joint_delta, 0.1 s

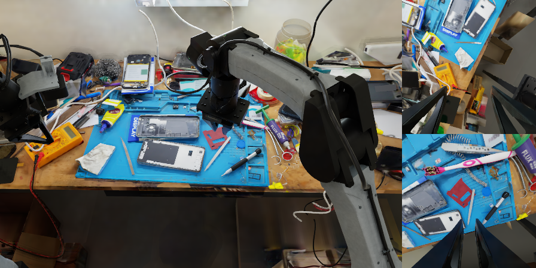R joints 35 132 122 -76 2 60, 386 -51 89, 8 1 -100, -42 -91 -5, 23. L joints 10 95 91 -82 19 75, 312 309 194, 13 -32 -94, -92 -40 1, 77. Camera -123 -5 703, 62 0 -78, 0 -100 -1

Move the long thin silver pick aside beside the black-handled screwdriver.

R512522485498486538499 L500500500500500500501
